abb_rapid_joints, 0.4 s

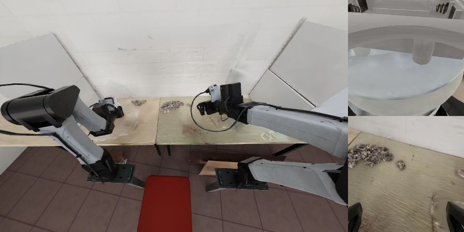R joints 20 70 37 -4 -3 -2, 338 -166 151, 73 33 -60, 41 -91 0, 98. L joints 16 102 19 62 -2 0, 372 412 65, 89 29 -36, 30 -95 -1, 66. Camera -87 -13 569, 63 4 -78, 4 -100 -2
T_ROB_R: MoveAbsJ [20.2,70.4,37.5,-4.1,-3.1,-2.4], vmax, fine, tool0;
T_ROB_R: g_MoveTo 97.6;
T_ROB_L: MoveAbsJ [16.1,101.9,18.7,61.9,-1.8,-0.3], vmax, fine, tool0;
T_ROB_L: g_MoveTo 65.7;

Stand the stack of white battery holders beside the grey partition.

T_ROB_R: g_MoveTo 98.2;
T_ROB_L: MoveAbsJ [24.9,102.6,21.8,59.1,-0.5,0.2], vmax, fine, tool0;
T_ROB_L: g_MoveTo 50.4;
